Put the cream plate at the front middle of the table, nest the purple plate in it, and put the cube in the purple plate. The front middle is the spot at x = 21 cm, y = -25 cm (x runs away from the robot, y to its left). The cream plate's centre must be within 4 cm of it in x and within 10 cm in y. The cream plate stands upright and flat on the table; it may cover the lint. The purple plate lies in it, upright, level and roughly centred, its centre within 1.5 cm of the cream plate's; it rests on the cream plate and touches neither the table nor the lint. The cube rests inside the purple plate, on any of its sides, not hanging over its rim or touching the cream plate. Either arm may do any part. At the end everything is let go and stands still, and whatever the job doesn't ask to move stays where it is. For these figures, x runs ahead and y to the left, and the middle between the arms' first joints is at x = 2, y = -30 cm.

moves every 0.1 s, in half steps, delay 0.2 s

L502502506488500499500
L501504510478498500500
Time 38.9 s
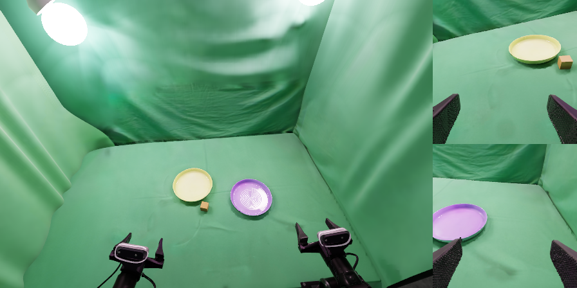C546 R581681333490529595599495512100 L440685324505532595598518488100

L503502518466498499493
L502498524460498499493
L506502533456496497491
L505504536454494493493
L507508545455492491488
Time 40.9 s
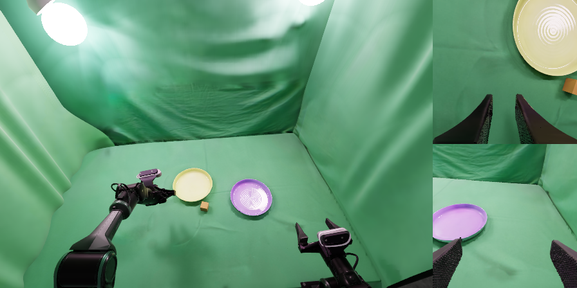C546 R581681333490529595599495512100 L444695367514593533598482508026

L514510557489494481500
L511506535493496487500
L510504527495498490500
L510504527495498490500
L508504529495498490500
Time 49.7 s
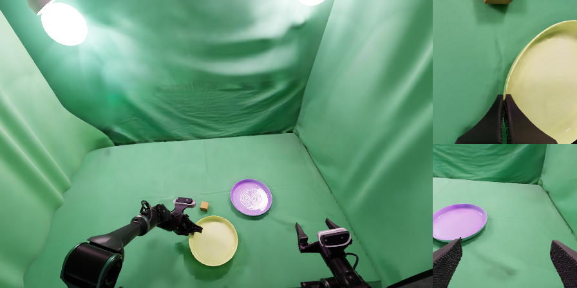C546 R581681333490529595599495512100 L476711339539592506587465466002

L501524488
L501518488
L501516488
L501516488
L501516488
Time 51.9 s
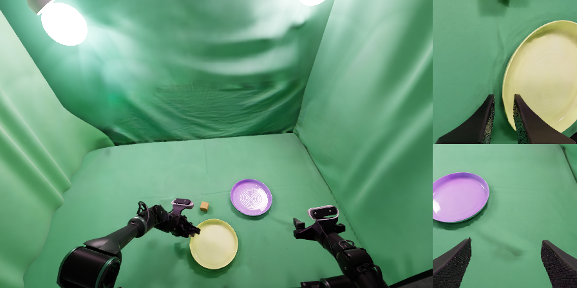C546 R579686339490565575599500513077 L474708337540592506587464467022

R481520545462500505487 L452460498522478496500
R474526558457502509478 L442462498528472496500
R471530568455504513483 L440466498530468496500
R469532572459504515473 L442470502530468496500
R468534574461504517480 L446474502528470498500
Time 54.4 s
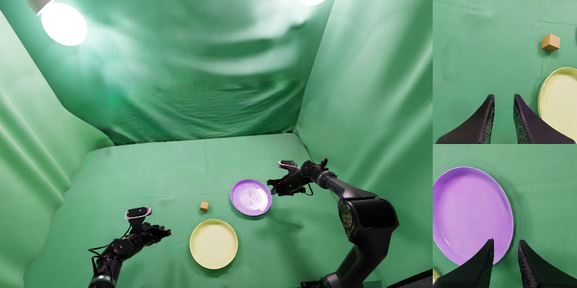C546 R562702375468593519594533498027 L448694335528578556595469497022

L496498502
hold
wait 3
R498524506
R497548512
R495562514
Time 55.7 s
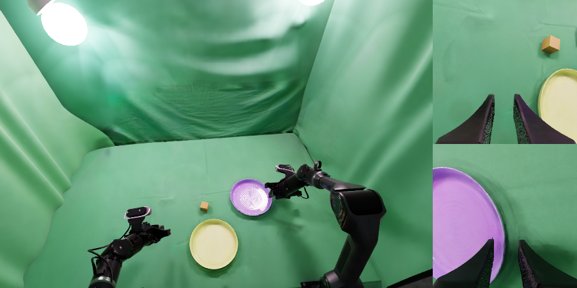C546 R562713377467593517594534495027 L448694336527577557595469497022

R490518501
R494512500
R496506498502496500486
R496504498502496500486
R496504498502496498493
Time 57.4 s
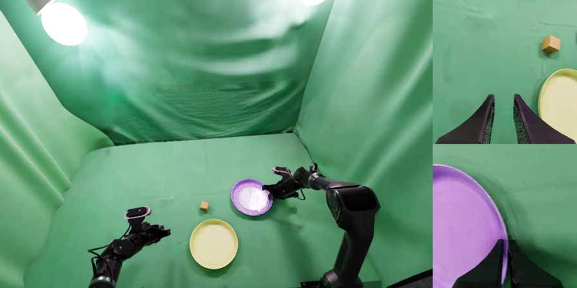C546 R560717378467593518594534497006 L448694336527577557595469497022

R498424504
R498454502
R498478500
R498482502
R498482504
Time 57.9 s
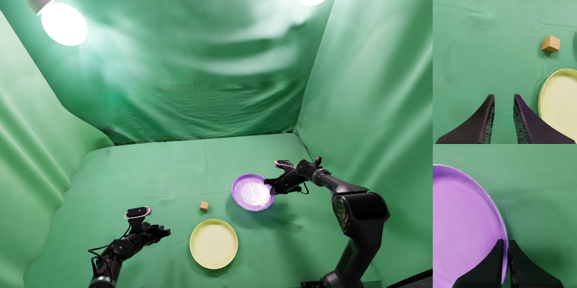C546 R560706378468593517594533498006 L448694336527577557595469497022

R498484504
R500490504
R500496502
hold
hold
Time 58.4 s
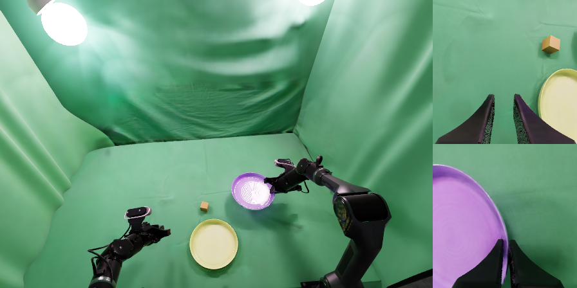C546 R560704378467593518594534498006 L448694336527577557595469497022

hold
R477500482500492500494
R455502465500484500494
R438504447500476500494
R430508439498472500494
R428508440500472500494
R428508442500472500494
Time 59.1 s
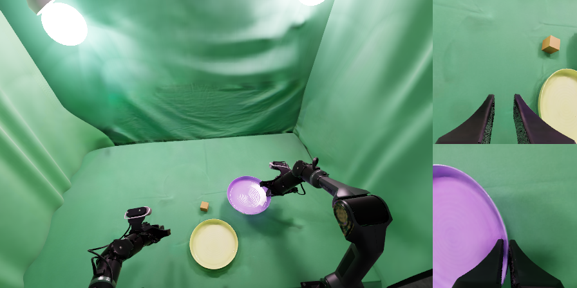C546 R553703373466593515594534505006 L448694336527577557595469497022

R428508442502472500494
R430508443502472500494
R453506462502482500494
R451506462502482500494
R445508456502480500494
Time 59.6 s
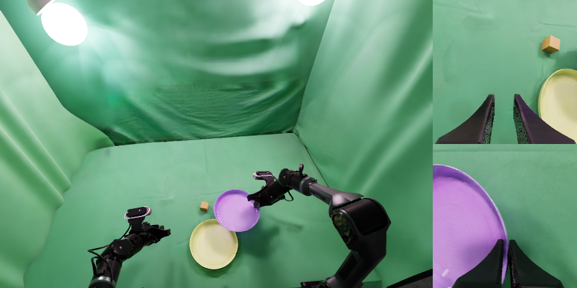C546 R539704361464593507591534523006 L448694336527577557595469497022

R436508447502476500494
R453508460502482500494
R453508460502482500494
R451508460502482500494
R451508460502482500494
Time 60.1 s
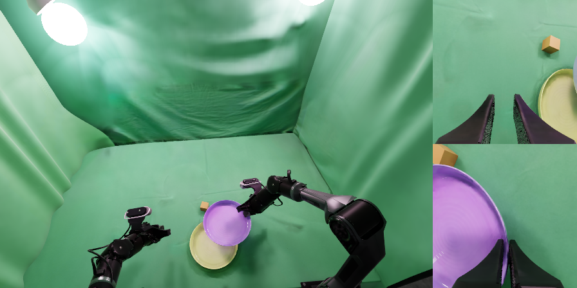C546 R528704352463593502586534537006 L448694336527577557595469497022

R457508463500484500494
R472508478502490500494
R475510484502492500494
R477510486502494500494
R477510486500494500494
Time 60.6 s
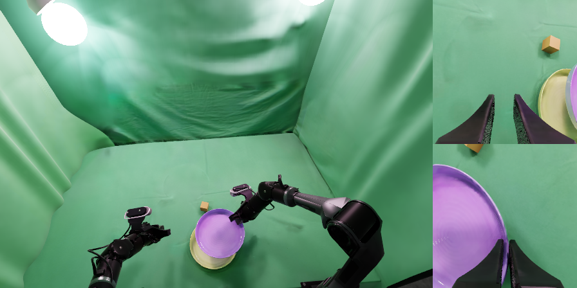C546 R520704345462593498581534547006 L448694336527577557595469497022

R479510488500494500494
R481510491
R483510491500496498494
R483510491500496498494
R482512493500494498494
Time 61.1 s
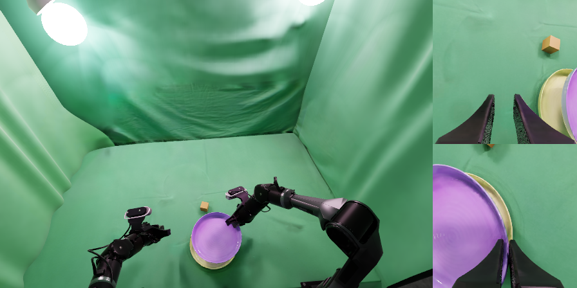C546 R517704342462593496579534551006 L448694336527577557595469497022

R488512495
R494512498
R498510498
R498510500
R498510500
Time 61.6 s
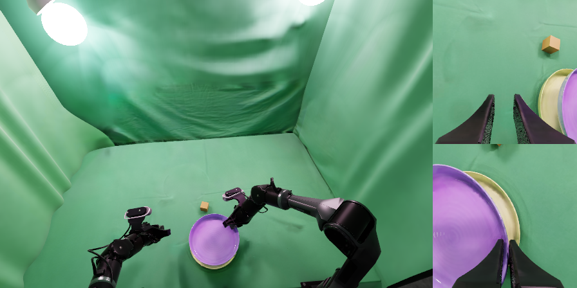C546 R515704341463593496578534552006 L448694336527577557595469497022

R498508500
R498504500
hold
hold
hold
hold
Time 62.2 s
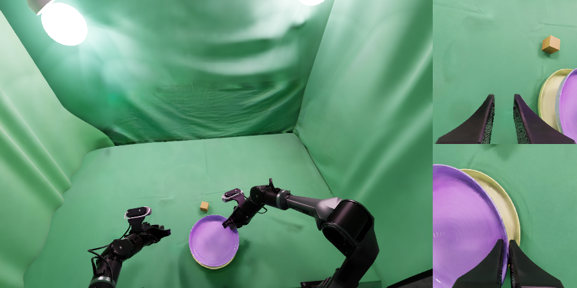C546 R514705340463593495578534552006 L448694336527577557595469497022

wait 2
R500512502504500496494
R500522504506500494494
R500520504506500494494
R502522502502502494494
R504520498
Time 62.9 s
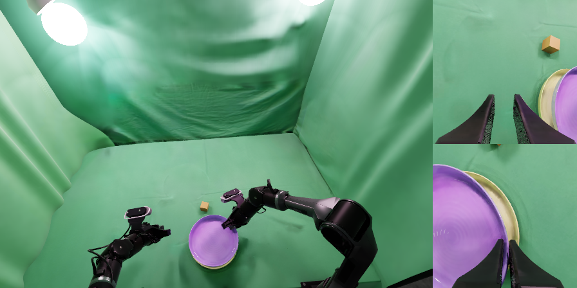C546 R514707341464593498578531555006 L448694336527577557595469497022

R504522496
R504522496
R504522496
R502520496
R502514494
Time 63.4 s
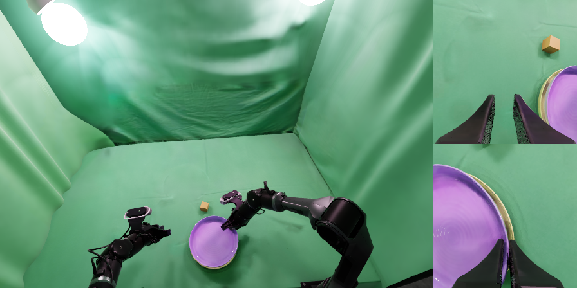C546 R514711342467594499578528555006 L447694336527577557595469497022

R502508494
R502504494
R502504494
R502504494
R502504494
R502502496
hold
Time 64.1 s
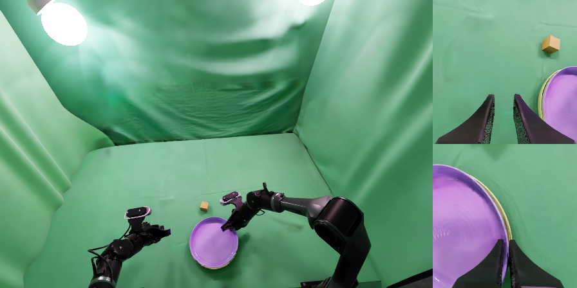C546 R514712342467594499579528555006 L447694336527577557595469497022

hold
hold
R500500500502500500514 L513498509492508499505
R500500500502500500511 L529496520484516499505
R500500500502500500507 L547490536474524500510
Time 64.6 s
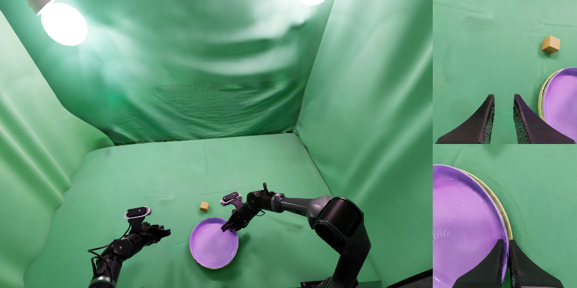C546 R514713341467594499579529554007 L448693336527578557595469497023

L563492545466530501508
R508476499 L571498547464530505513
R516452499 L571504547463528509510
R518448497 L557510536469520510500
R530446496498504498500 L555512536475516514511
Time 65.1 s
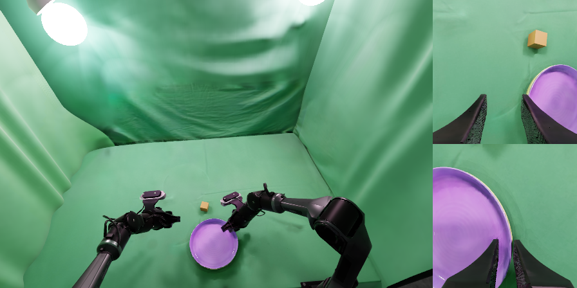C546 R514711341466594500579529555016 L458692345533587537594470486041

R544444503500508500500 L559516541477514518511
R552442506502510500500 L563516545476514520505
R568454503504516502500 L563520545480510525500
R582468500506522502500 L563526545482508527500
R590476499506526502500 L563530547484504529500
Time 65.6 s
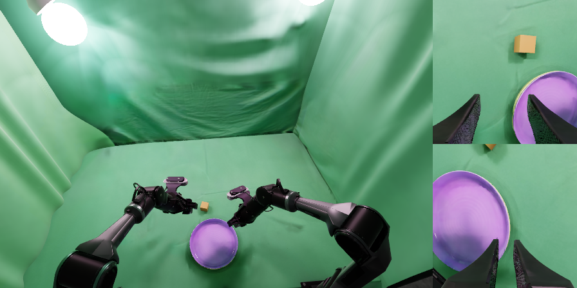C546 R520700341464593502580529552016 L470694355526595518595478479054

R568482501506520502500 L546522533488502521500
R566484507508524505500 L538522527493500519500
R574484508512528505500 L538524529494498522500
R582486508512530505500 L544526533496498524500
R586488508512534505500 L529520520497498518500
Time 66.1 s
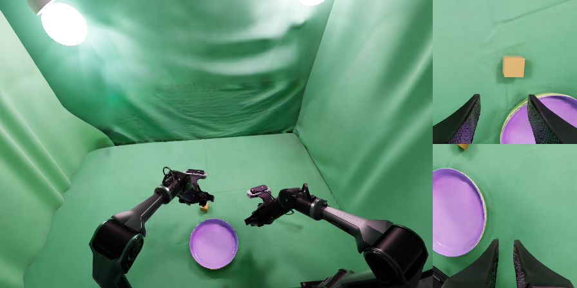C546 R536696340464593511587529541016 L481699364511599510597491478054

R588492507512536505500 L514512507497498510500
R576494506512532503500 L502504498
R570498505510530503500
R564500507510528501500
R558502506508526501500
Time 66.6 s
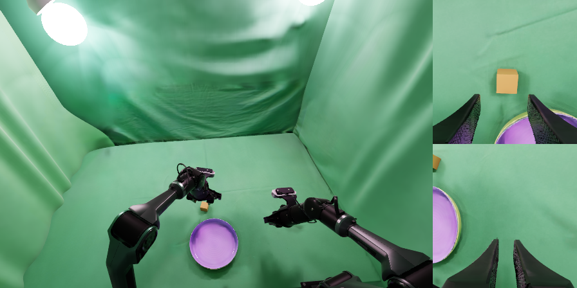C546 R552694341466590526593529522016 L485702367503600509598499479054

R550502506506522500500
R532500506504514500500
R526500506504512500500
R524500506504512500500
R526500504504512500500
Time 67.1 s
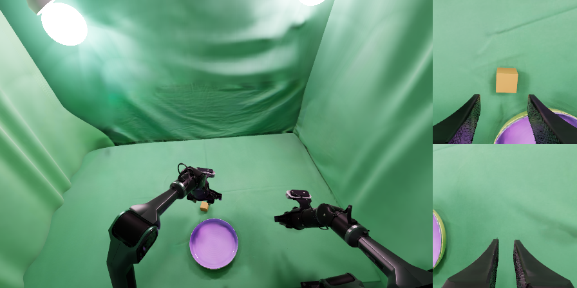C546 R562695341470589534595529509016 L485702367502600509598500479054

R524500504504512500500
R522500504504510498500
R522500504504510498500
R522500506502510500500
R518498505502508500500
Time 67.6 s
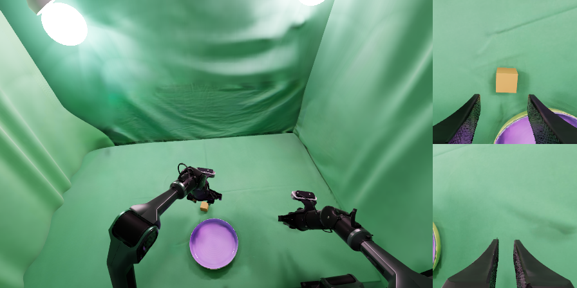C546 R565696341472589537596529502016 L485702367502600509598500479054

R512498503
R506498502
R504498502
R504498502
R504498502
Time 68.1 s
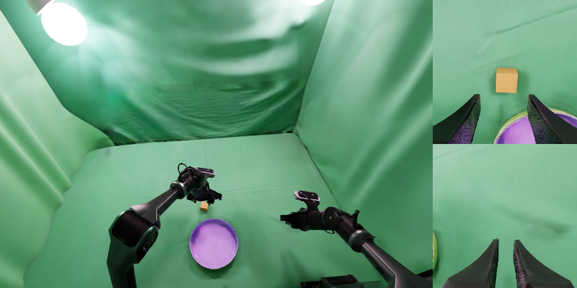C546 R567696341473588538596529499016 L485702367502600509598500479054

R504498502
hold
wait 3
L504524504500504500500
L505550508
L505558510
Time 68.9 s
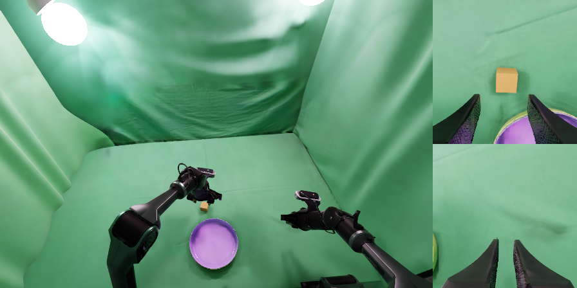C546 R568696342473588539596529499016 L485703367502600508598500479054

L503558508500504498500
L502550504
L502544504
L500530504
L498516502
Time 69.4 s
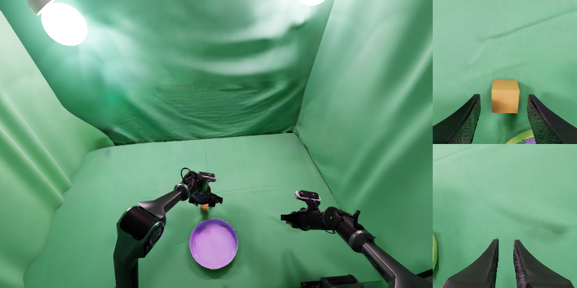C546 R568696342473588539596529499016 L486713368502600508597500477054

L498508500502502500487
L496506500502502500487
L498504500500500500494
L498504500
hold
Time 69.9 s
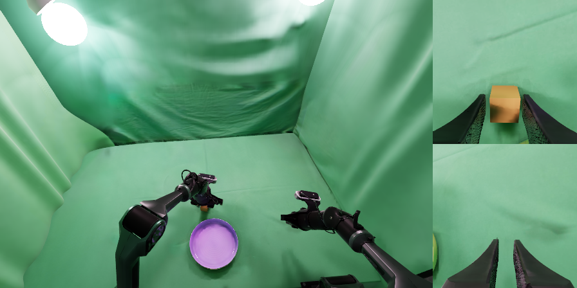C546 R568696342473588539596529499016 L487715369502600508597500477041

hold
L498502500500500500460
L498502500500500500460
L498500500500500500471
L498500500500500500471
L500500500500500500471
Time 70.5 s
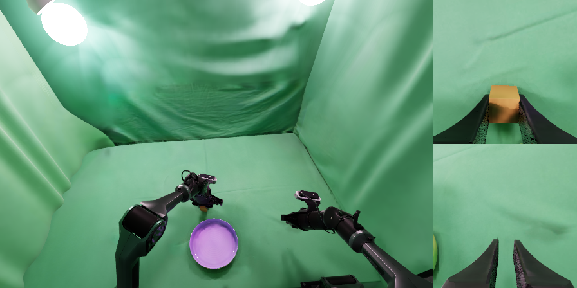C546 R568696342473588539596529499016 L487715369502600508597500477030

L500476500
L500452500
L500424498
L502400500
L502422502
L500452502
L500476500
L500482500
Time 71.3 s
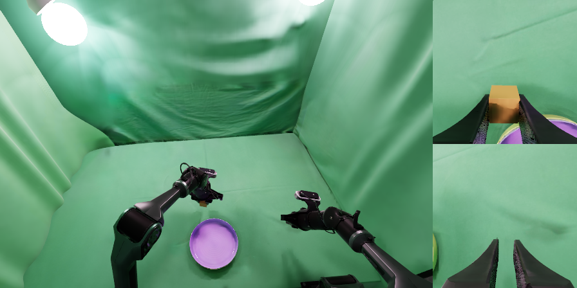C546 R568696342473588539596529499016 L486705369501600508597501476030

L502482502
L502482502
L502484502
L502488500
L502494500
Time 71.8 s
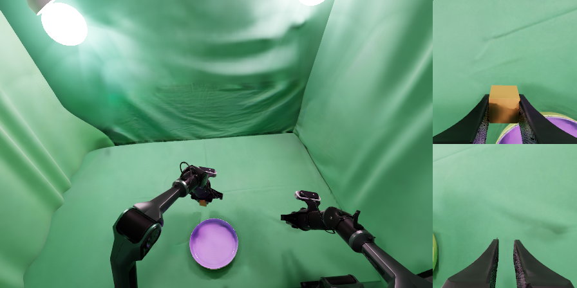C546 R568696342473588539596529499016 L486703369501600508597501476030

hold
hold
hold
L506504474500508500490
L514508449500514500490
L520514425500522500490
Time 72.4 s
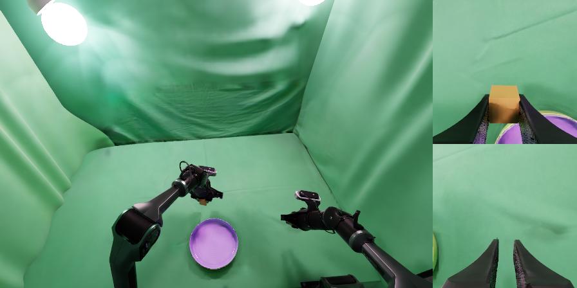C546 R568696342473588539596529499016 L486702369502600509597500476030

L526520416500526498490
L526520422500524498490
L526518422502524498490
L524518420502524498490
L524518422502524498490
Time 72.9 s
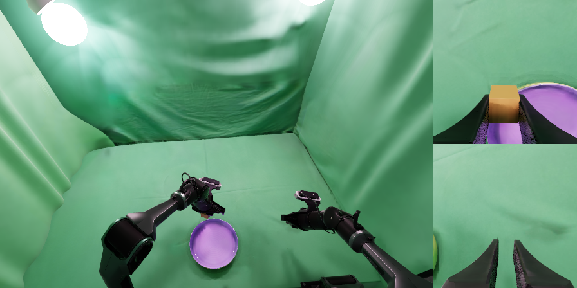C546 R568696342473588539596529499016 L489704354503600508593500463030

L524520422500524500490
L521522427500522500490
L519520435500520498490
L511516459502512498490
L511518467502510498490
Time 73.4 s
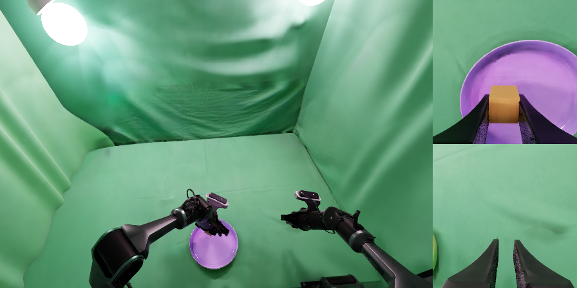C546 R568696342473588539596529499016 L494706338504600507586500449030

L510520471500508500490
L508522471500508500490
L506520474500508500490
L505516482
L503518488
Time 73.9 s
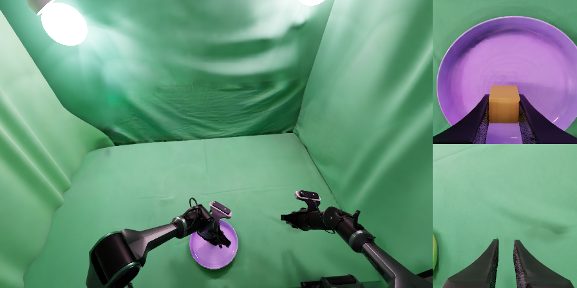C546 R568696342473588539596529499016 L496709331505600507582500443030

L502520494
L500524494
L500526496
L500528494
L498526494
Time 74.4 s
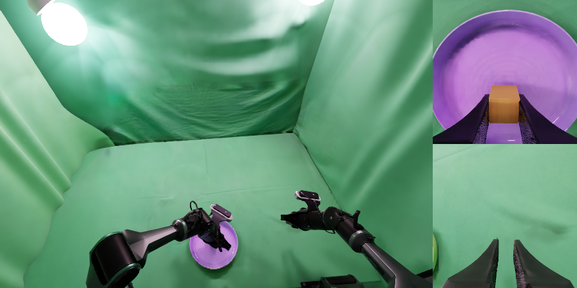C546 R568696342473588539596529499016 L496711330506600508581500441030

L498520494
L498518494
L498516494
L498516494
L498516494
L498514496
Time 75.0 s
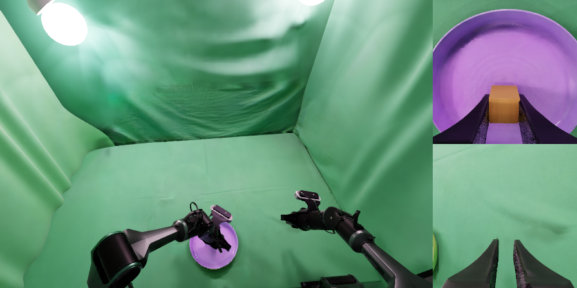C546 R568696342473588539596529499016 L496712330506599508581499441030

L498508498
L498506498
L498506498
L498506498
L498506498
L498506498
L498504498
L498504498
L498504498
L498504498
L498504498
L498504498
L498504498
L498504498500500500519
L498504498500500500519
L498504498500500500515
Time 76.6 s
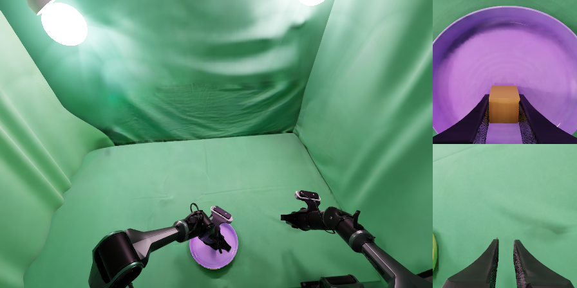C546 R568696342473588539596529499016 L496713330506600508581500441031

L504492504
L506488506
L504488506
L504488504
L502462502
L500436500
L484416495504496496500
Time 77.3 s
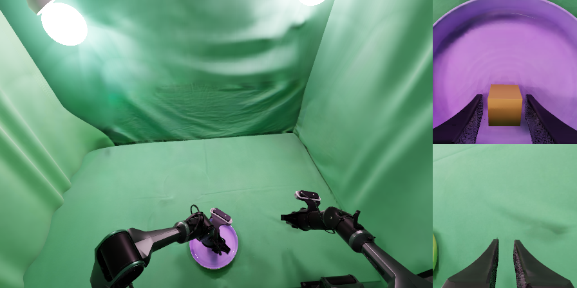C546 R568696342473588539596529499016 L496715329505600507581500441048

L467410489506494494500
L445424488511490487500
L432442491517486481500
L434466491515486485500
L444476494515488485500
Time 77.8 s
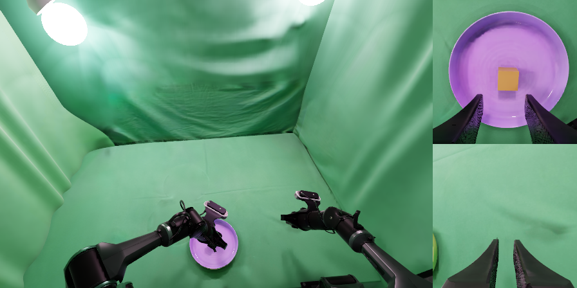C546 R568696342473588539596529499016 L492698328512598514583497444048

L454478497517488485500
L458480499517490485500
L464482499513490487500
L476490500509494493500
L480492501509496493500
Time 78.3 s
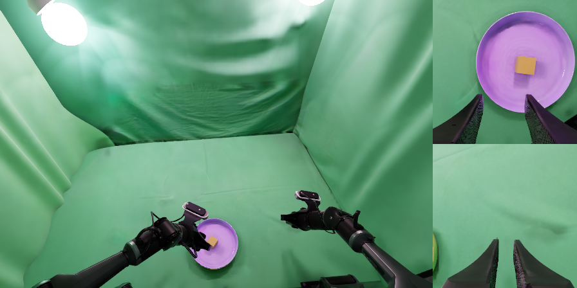C546 R568696342473588539596529499016 L481692326522594526587493451048

L482494499508496495500
L482494499508496495500
L482494499506496494500
L482494501506496494500
L482494501506496494500
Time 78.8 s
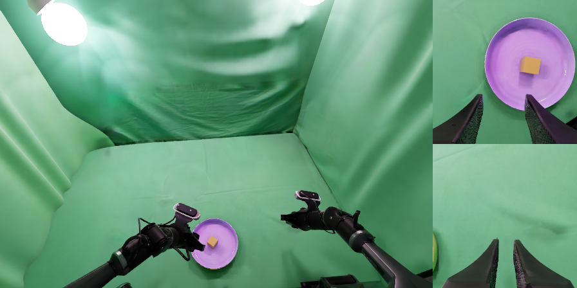C546 R568696342473588539596529499016 L477689326525591532588492454048

L488496499506498496500
L492500499
L496502500
L498502500
hold
